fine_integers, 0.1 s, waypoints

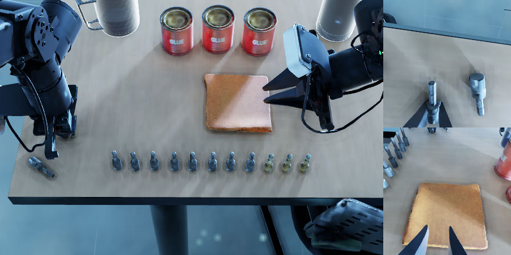R 458 -118 43, -3 87 -49, 100 3 -1, 20. L 398 204 12, 1 1 -100, 99 12 1, 12. Camera -6 -11 698, 52 2 -86, 3 -100 0
45820,-11838,4324,-15515,-15932,-8981,2001,39779,20396,1213,20887,23466,128,1154

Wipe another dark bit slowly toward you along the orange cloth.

45513,-11535,3086,-15106,-15855,-9105,2002,40062,19380,5566,21730,22228,-1,0
